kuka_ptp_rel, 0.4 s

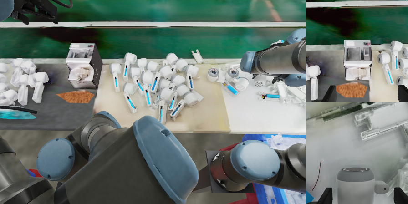R joints -102 -100 -130 -29 84 10, 431 -552 42, 18 -16 -97, -38 -92 8, 88. L joints -46 -53 -111 -86 71 41, 370 350 413, 48 -2 -88, -1 -100 2, 88. Camera -118 6 753, 51 0 -86, 0 -100 0

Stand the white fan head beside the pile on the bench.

R: PTP_REL {A1 -0.28, A2 -2.98, A3 -0.10, A4 3.18, A5 0.06, A6 -0.31}
R: GRIP(47.6)
